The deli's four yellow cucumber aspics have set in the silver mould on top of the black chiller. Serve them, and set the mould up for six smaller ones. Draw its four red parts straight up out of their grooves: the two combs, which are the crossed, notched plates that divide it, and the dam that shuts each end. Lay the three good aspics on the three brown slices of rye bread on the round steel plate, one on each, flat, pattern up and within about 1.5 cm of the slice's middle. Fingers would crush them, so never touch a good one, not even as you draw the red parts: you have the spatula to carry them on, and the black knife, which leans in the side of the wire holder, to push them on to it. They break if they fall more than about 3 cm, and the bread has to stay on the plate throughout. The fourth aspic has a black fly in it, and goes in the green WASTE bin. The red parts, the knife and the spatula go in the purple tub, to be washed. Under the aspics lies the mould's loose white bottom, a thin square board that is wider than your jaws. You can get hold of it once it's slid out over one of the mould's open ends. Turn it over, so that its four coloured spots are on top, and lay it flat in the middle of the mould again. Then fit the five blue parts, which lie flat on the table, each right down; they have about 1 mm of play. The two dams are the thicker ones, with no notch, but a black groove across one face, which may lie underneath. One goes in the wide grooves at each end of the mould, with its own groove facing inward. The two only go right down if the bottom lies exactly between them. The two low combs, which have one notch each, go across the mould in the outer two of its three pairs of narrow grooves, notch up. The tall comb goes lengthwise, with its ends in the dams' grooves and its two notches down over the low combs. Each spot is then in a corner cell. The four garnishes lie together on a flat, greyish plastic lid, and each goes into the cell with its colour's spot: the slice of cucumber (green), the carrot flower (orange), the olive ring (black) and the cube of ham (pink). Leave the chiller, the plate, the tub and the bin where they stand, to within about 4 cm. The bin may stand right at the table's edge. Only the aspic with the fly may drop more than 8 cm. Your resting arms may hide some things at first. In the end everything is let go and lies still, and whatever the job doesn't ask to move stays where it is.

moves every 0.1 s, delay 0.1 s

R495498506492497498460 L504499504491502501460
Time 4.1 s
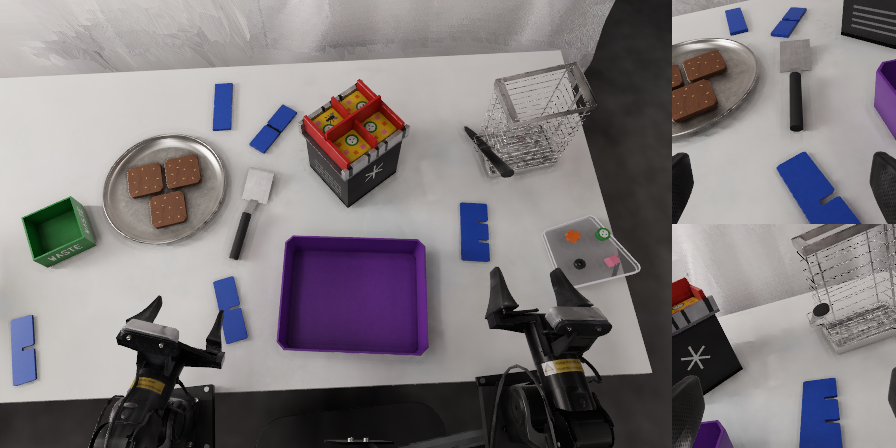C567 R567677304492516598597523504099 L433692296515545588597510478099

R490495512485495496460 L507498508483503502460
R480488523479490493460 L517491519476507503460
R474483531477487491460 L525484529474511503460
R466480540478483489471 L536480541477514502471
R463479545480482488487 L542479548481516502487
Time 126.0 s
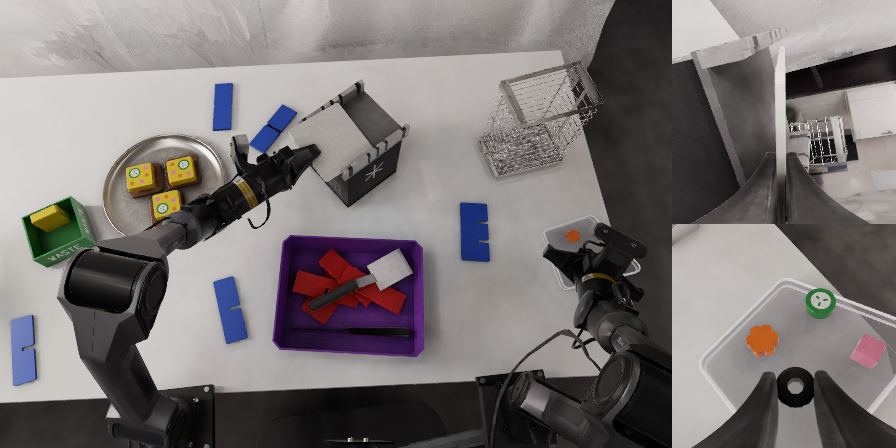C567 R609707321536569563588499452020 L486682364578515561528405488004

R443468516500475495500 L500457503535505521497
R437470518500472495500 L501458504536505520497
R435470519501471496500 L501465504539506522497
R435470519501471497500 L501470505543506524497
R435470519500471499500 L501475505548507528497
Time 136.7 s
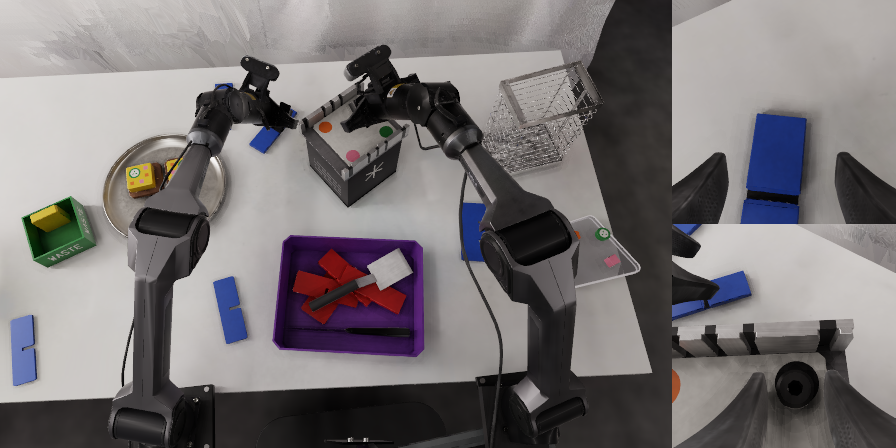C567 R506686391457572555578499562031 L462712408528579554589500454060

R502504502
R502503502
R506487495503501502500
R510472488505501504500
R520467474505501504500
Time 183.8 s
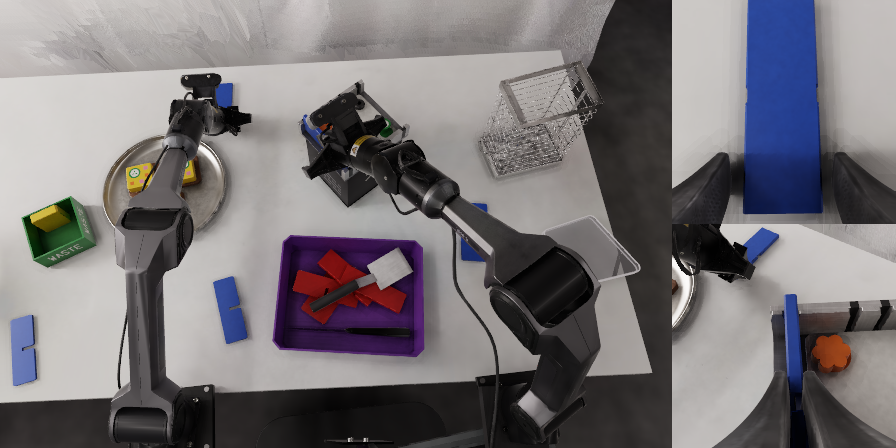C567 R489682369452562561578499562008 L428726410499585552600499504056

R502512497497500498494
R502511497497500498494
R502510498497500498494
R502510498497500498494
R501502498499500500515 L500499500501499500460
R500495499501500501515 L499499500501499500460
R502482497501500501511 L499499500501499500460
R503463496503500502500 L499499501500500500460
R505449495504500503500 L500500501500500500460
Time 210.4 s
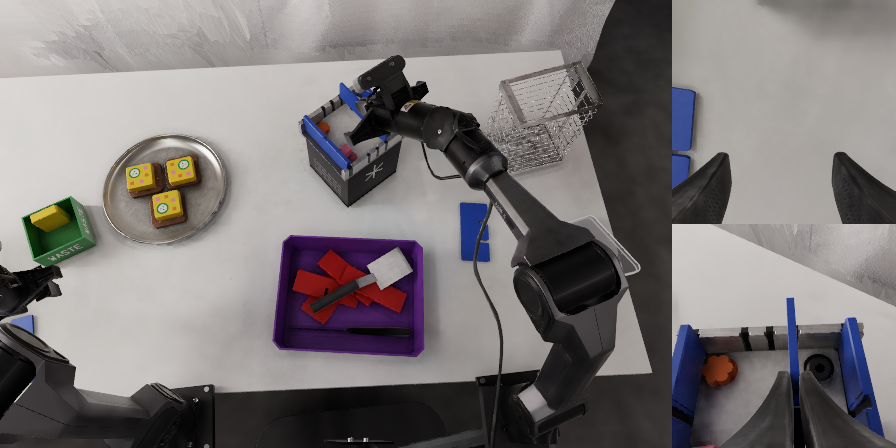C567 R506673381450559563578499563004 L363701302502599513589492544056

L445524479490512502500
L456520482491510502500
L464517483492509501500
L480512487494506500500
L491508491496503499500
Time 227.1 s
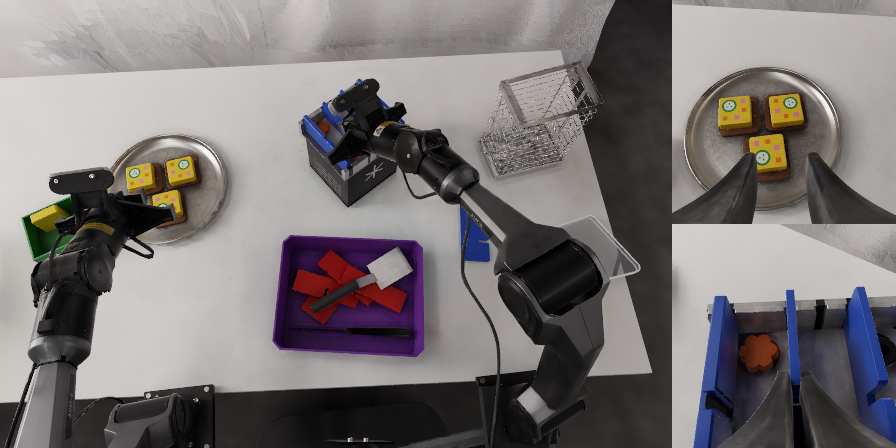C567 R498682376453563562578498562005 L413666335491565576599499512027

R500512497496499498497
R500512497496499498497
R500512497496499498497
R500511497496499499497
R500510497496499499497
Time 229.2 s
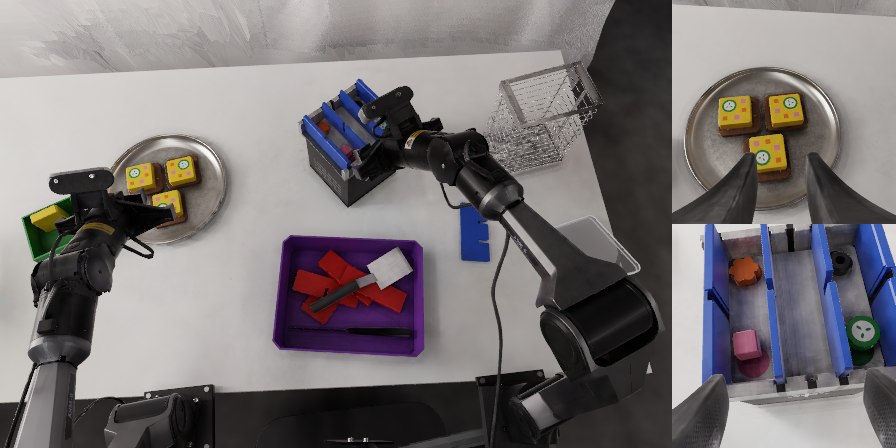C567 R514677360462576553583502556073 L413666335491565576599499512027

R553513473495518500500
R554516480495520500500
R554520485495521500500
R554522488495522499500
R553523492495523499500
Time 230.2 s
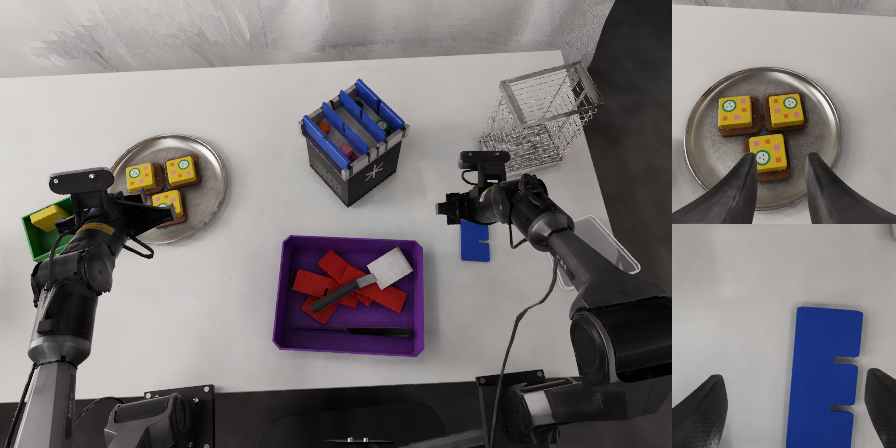C567 R560708343499594533600501502074 L413666335491565576599499512027

R515503512504509500500
R505494513506505501500
R499488514508502501500
R497487514508500501500
R497486514508500501500
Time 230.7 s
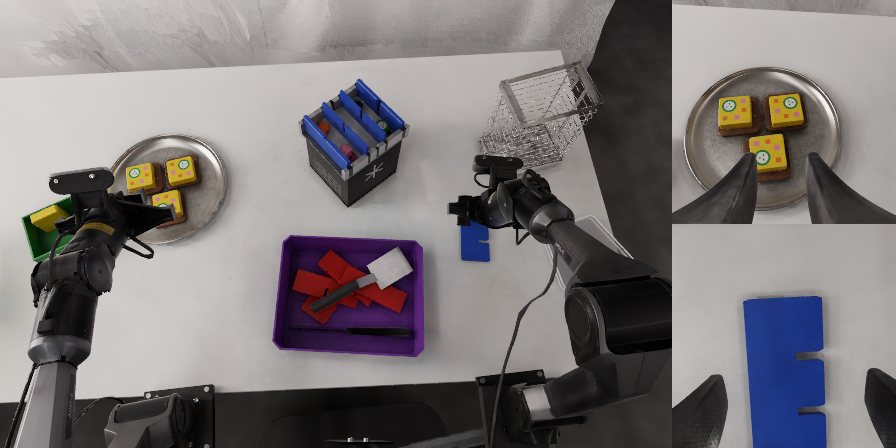C567 R566714342504596527600498492074 L413666335491565576599499512027

R497486514508500501500
R497487513508500501500
R497489510506500501500
R498491507504500501500
R498495503
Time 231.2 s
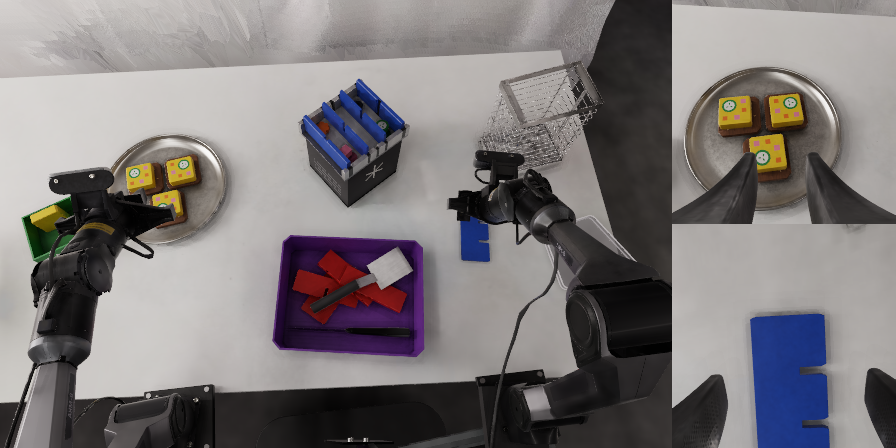C567 R565712345503594533600500491074 L413666335491565576599499512027

R499497501
hold
hold
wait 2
R499513503
R500524506
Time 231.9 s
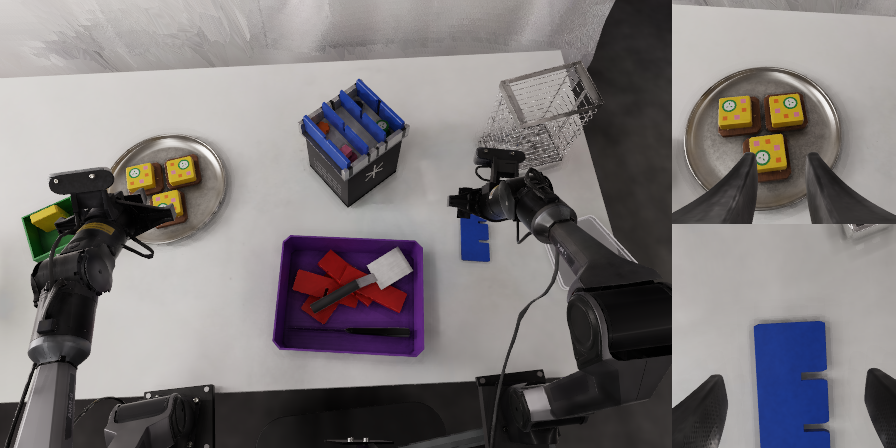C567 R565710346503594534600500491074 L413666335491565576599499512027

R500533509
R500537508
R501532504
R501526500
R501523498
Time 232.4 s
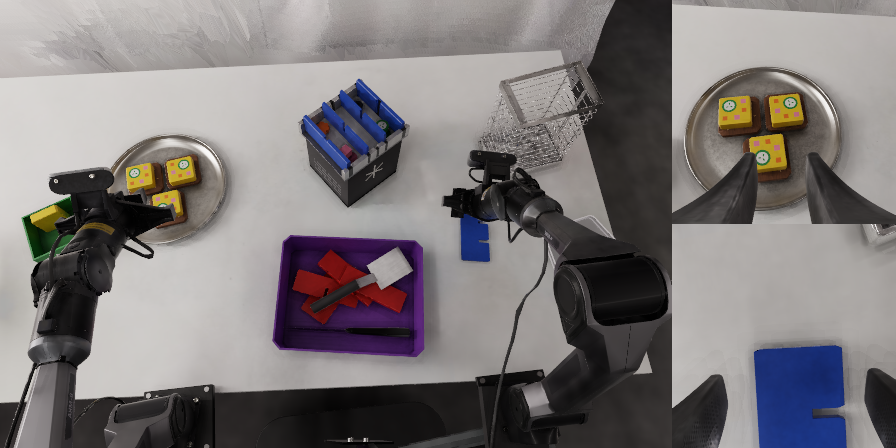C567 R565720351502593536600501491074 L413666335491565576599499512027

R501522497
R502519495
R502516494
R501513494
R501511494
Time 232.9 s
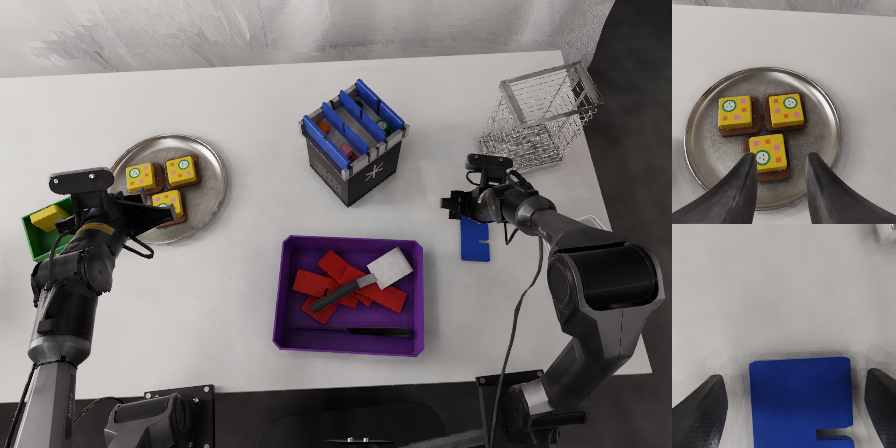C567 R565724352502593536600501491074 L413666335491565576599499512027

R501510493
R501509493
R501509493498499499460
R501509493498499499460
R501508494498499499460
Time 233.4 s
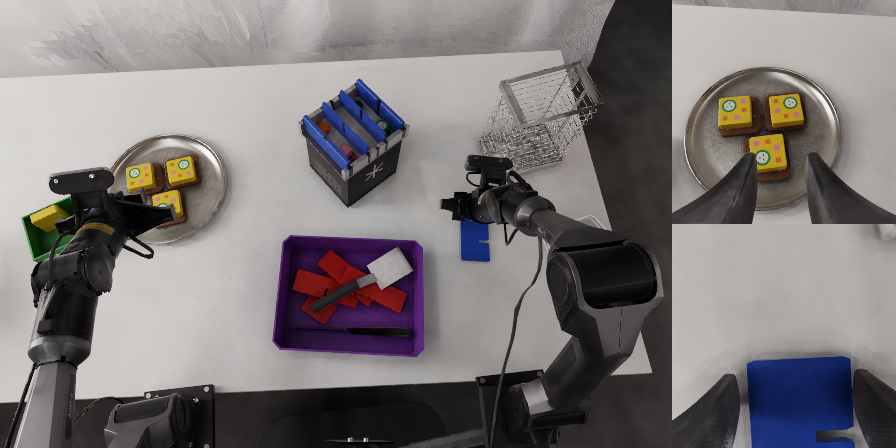C567 R565725352502593536600501491051 L413666335491565576599499512027

R502507493497500500460
R503507493496500500472
R503507492496500499490
R502506493497501500500
R502506494497501500500
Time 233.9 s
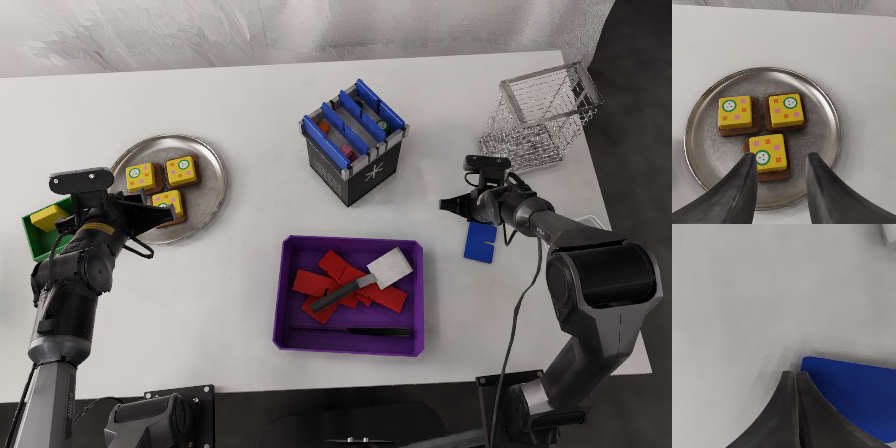C567 R564725352502593538600501493000 L413666335491565576599499512027

R502505495
R502505495
R502505495
R502505495
R502505495
R501489494 L520499500499504495500
R501473493 L539498500498508490500
R492460492499503504500 L560496499497512485500
R482446500504504508500 L572493499497513481500
R466437510511506515500 L578491500496514479500
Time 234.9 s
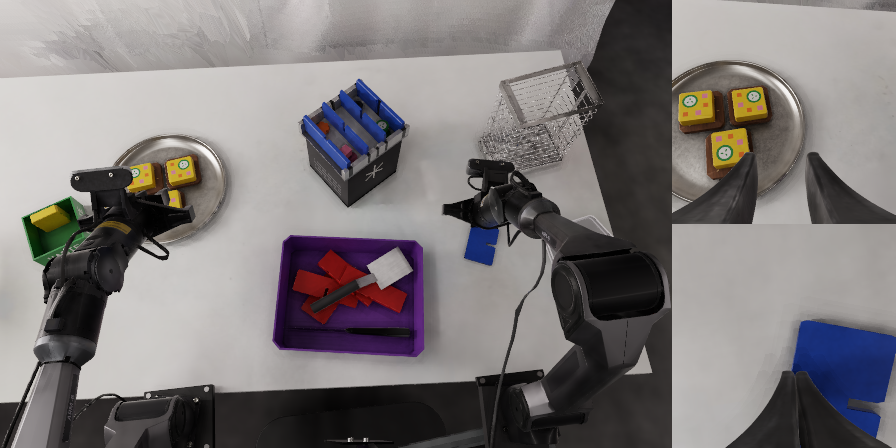C567 R565721346503596529600500490000 L426666335504566575599490503027

R454433514513508520500 L579492500496514478500
R446431514515509523500 L579493500495514478500
R443430513515510524500 L580494500495514478500
R443430512515511525500 L580493501495514479500
R444429511514511525500 L579491502496514479500
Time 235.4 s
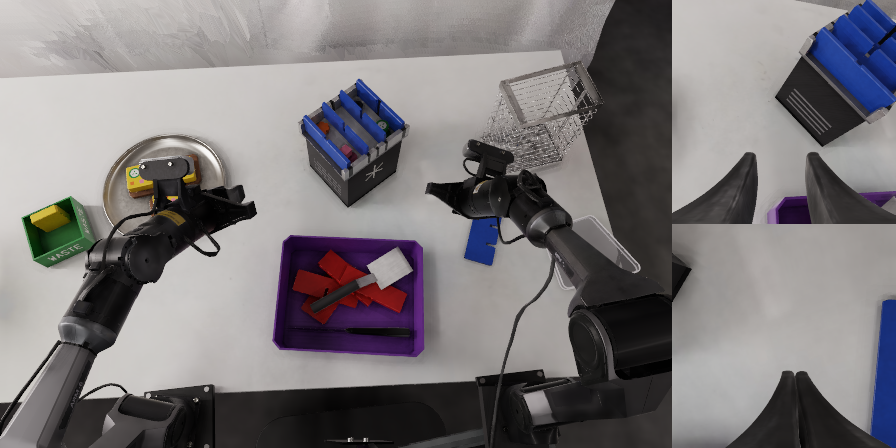C567 R548702346484591538594526479000 L457664335537564567591462485027

R444428510514511526500 L579490502497514479500
R444427509514511526500 L579490502498514479500
R447429509514510524500 L576490502498513480500
R451431510515510523500 L572490501498513481500
R459437510514509520500 L560491501498510484500
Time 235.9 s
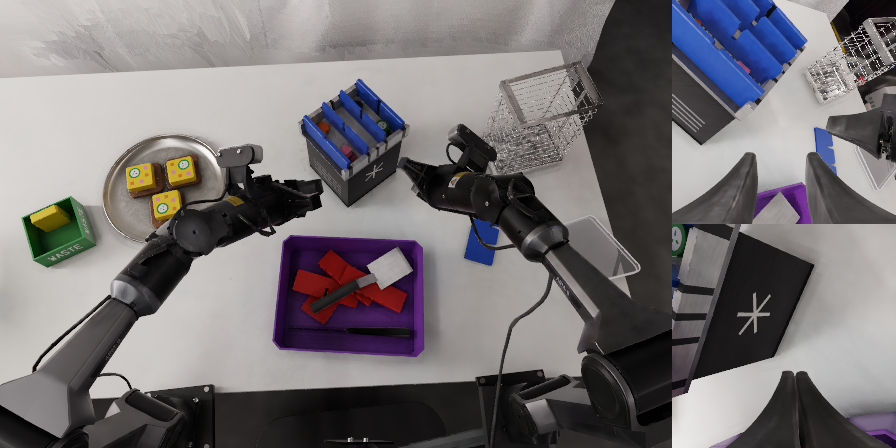C567 R528684346466580549578553468000 L489662336565552555573438472027

R466442510514508517500 L549492501499509487500
R479453509512505512500 L530494502499505492500
R488462509511502507500 L516495502500503495500
R494467508510500505500 L508497500500502498500
R494469507510500504500 L506497499
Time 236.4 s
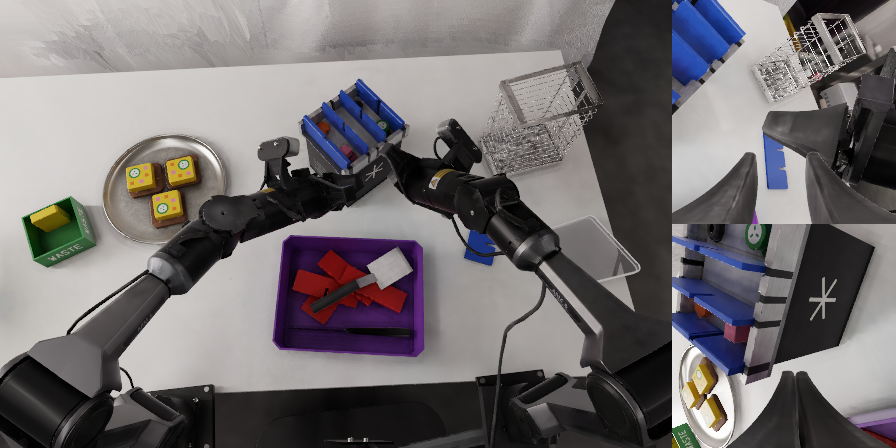C567 R518676347460573556567565464000 L502661337575544549562429468027

R495469507510500504500 L506498500
R495469507510500504500 L505498500
R496474507508500503500 L504498499
R497484504505499501500 L503499499
R498494501 L502499499
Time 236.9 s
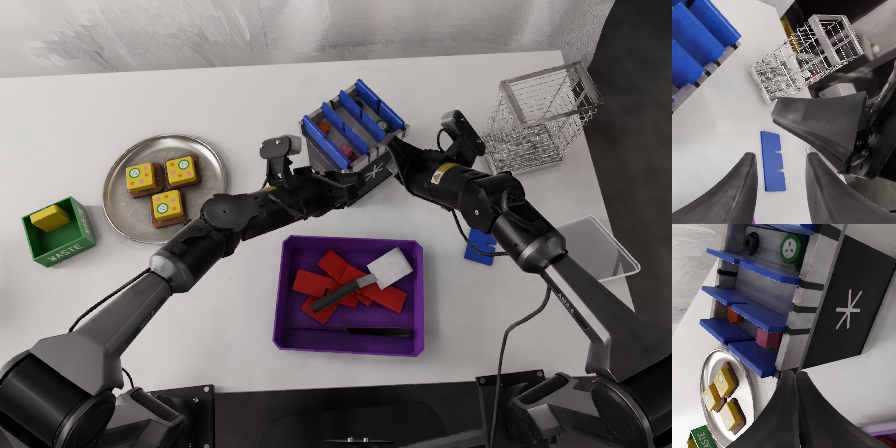C567 R518669349457567561564570468000 L503660338576543549562428467027

hold
hold
hold
hold
R514511499497499495540
R527522498495499490540
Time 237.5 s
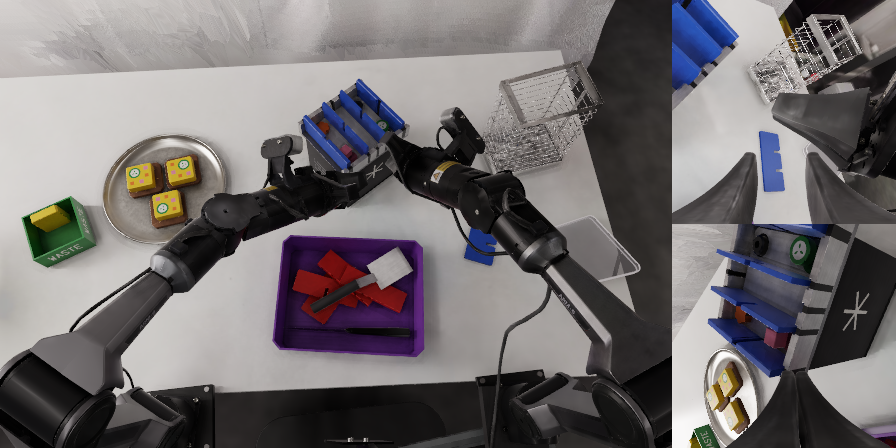C567 R517668349457566561565570470005 L503660338576543549562428467027

R542535495492498485540
R551546492488498481540
R556552490486497479530
R557554489486497478515
R558557489485497478500
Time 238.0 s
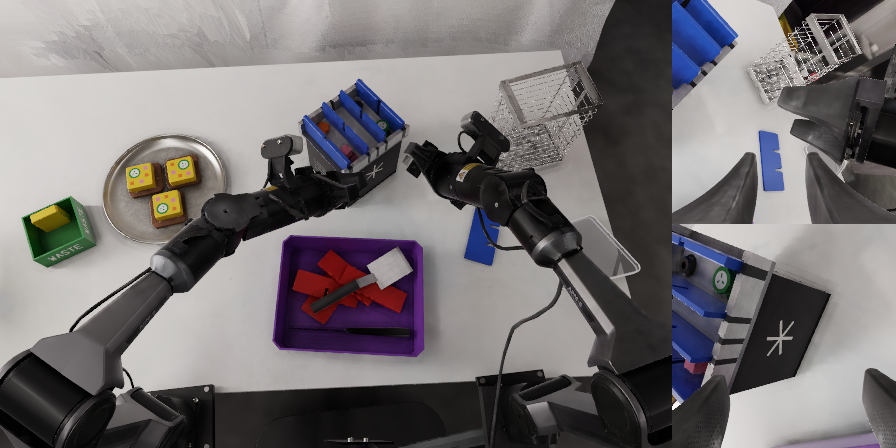C567 R531676349468576557577556469071 L503660337576543548562428467027

R558557489485497478500
R558557488485497478500
R558556488485497478500
R554552487486497479500
R551548488487498481500
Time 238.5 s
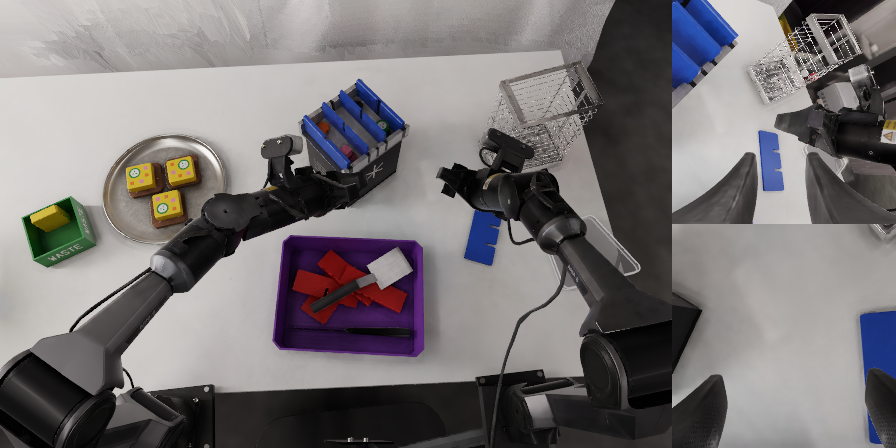C567 R556697347493590543592522468074 L503660337576543548561428467027

R542540490489499485500
R535533492491500488500
R522522493494501493500
R512515493496502497500
R506511493496502499500
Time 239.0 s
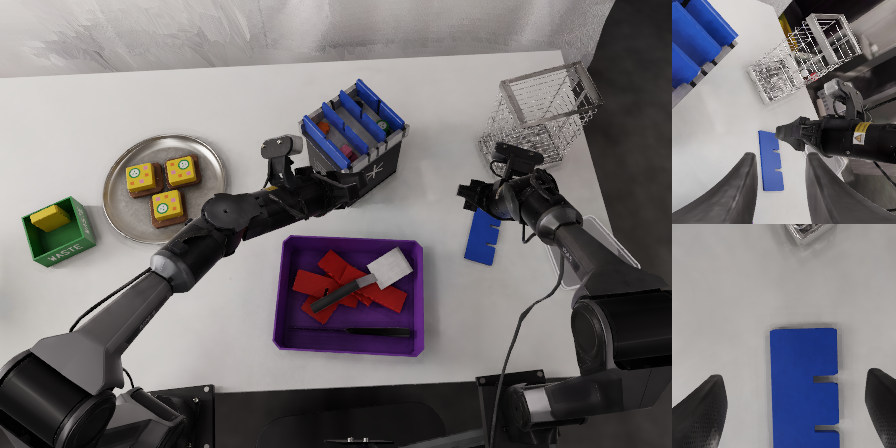C567 R569707346509593536596502471074 L503660337576543548561428467027

R504510494497502500500
R504510493496502500500
R504510493496502500500
R503508494497502500500
R502506495
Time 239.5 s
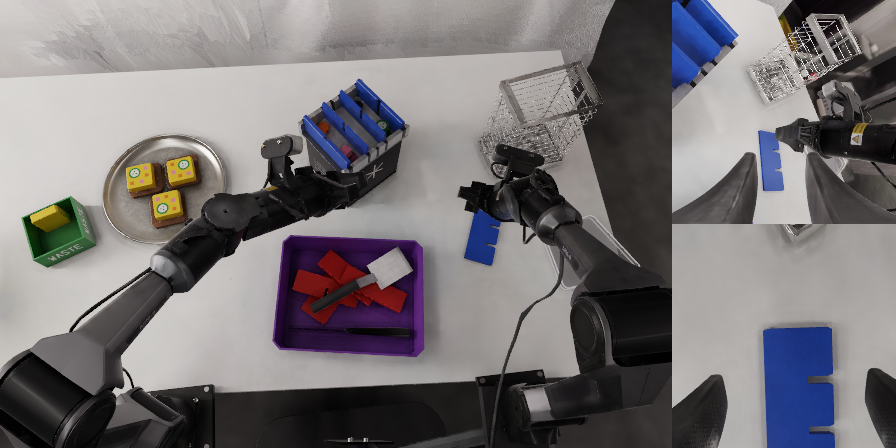C567 R571709346510593534595501470074 L503660337576543548561428467027

R501503497
hold
hold
hold
R501512503
R502523506
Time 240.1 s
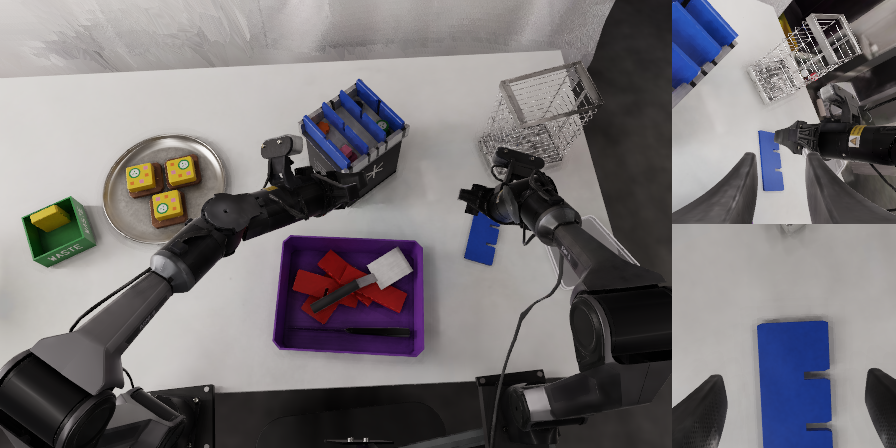C567 R571710345510594533595500469074 L503660337576543548561428467027

R502521506
R502520507
R501517508
R501517508
R500511506
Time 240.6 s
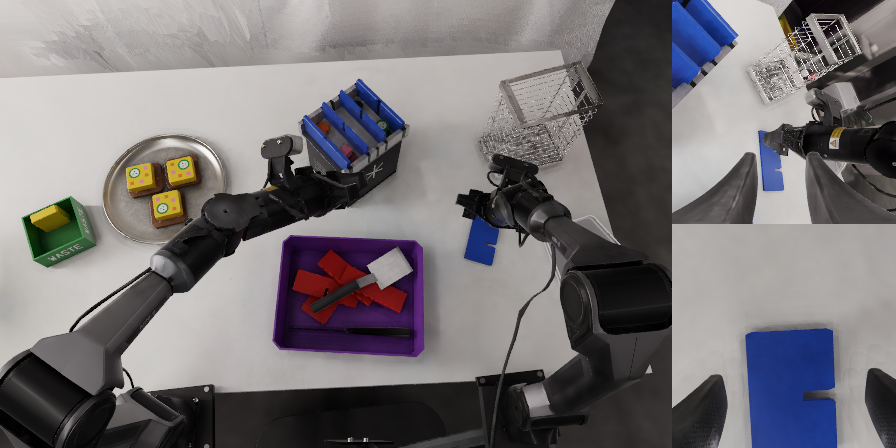C567 R572719346511594531595499469074 L503660337576543548561428467027

R500509505
R500508504
R500507503
R500507503
R499507503
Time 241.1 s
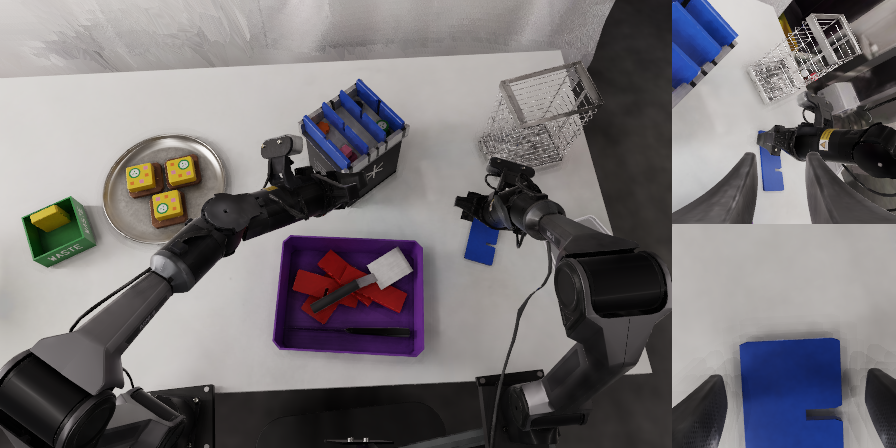C567 R572723347511594532595499469074 L503660337576543548561428467027

R499508504
R499507503
R499505503
R499503502
R499503500
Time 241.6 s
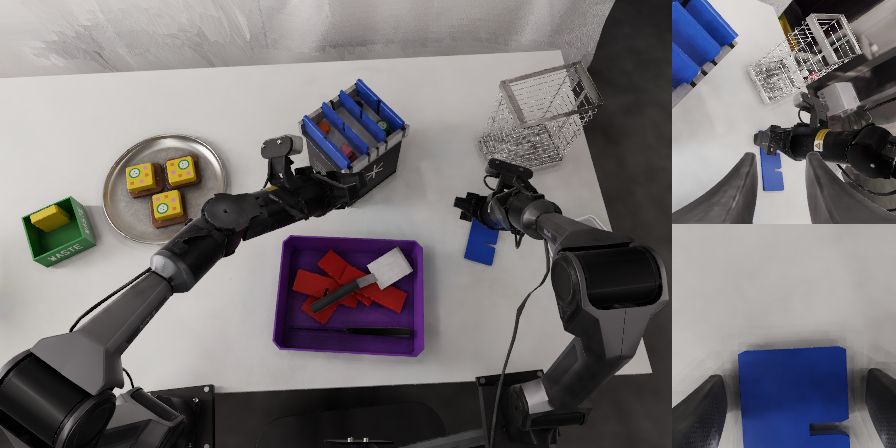C567 R573726348511594533595500469074 L503660337576543548561428467027

R499503499
R499503499
R500503499
R500502499
R500502498
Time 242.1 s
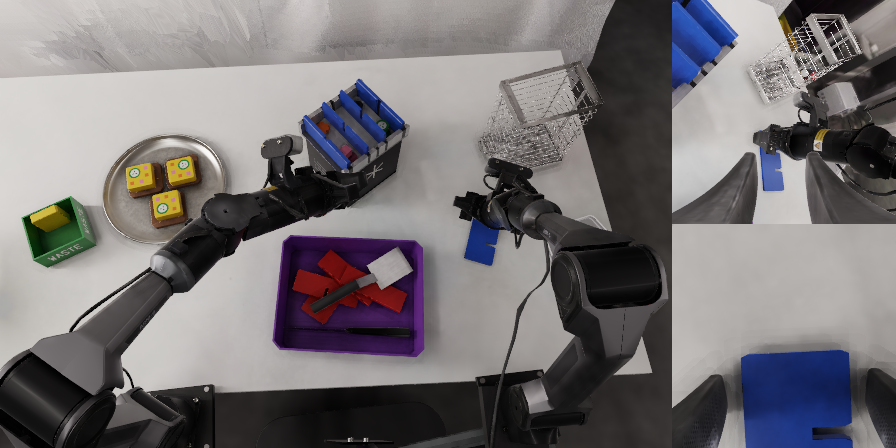C567 R572726349511594534595500469074 L503660337576543548561428467027

R500502498
R500502498499500500460
R500502498499500500460
R500502498499500500460
R500502497498500500460
R501502497498500500460
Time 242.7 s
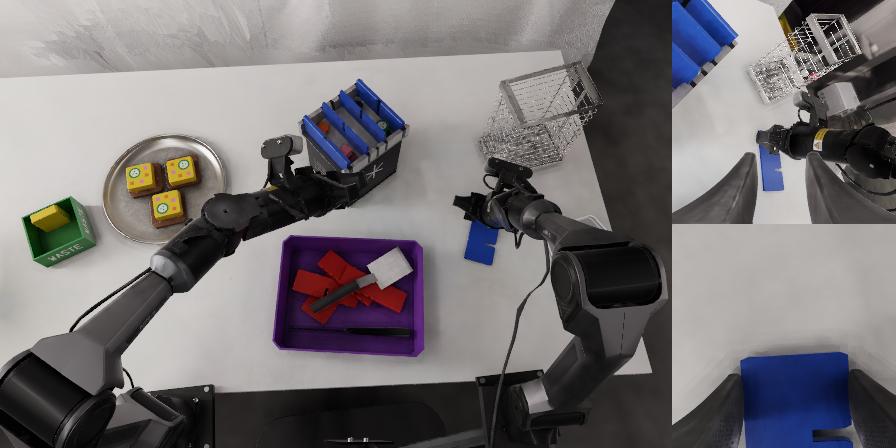C567 R572726349510593534595501469055 L503660337576543548561428467027

R501502497499500500460
R500502497
R500502498
R500502497
R500502497
R500501498
R500501498
R500502498
R500501498
R499485497
R499468496
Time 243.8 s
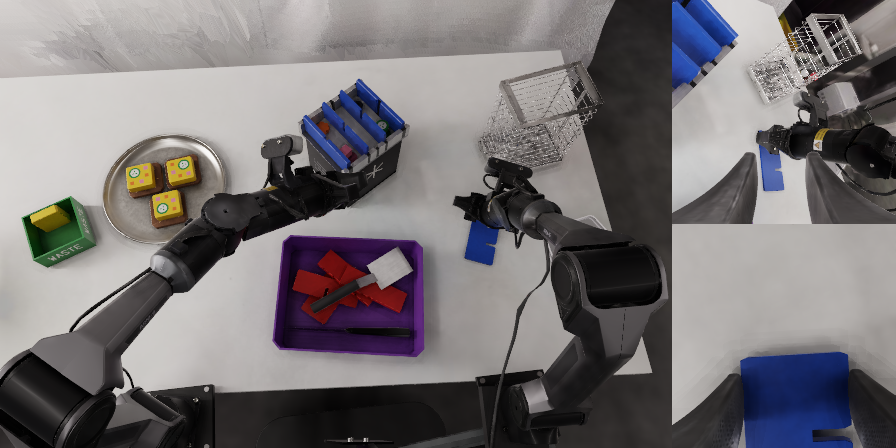C567 R572726349510593534595501469055 L503660337576543548561428467027

R488454497501501504490
R477442503506502509490
R460436512513502515490
R448433517516502519490
R441432516517503521490
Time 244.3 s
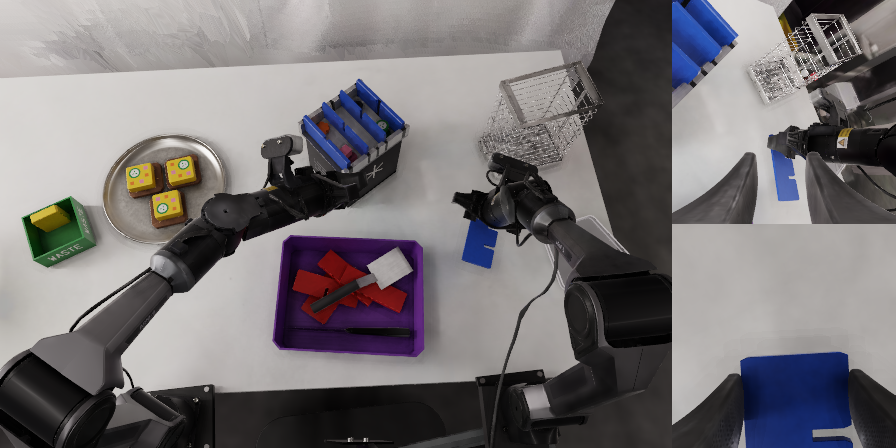C567 R566714344503595531594508466055 L503660337576543548561428467027

R439431515517504522490
R439430514517504522490
R440430513517505523490
R440429513517505524490
R440428512517505524490
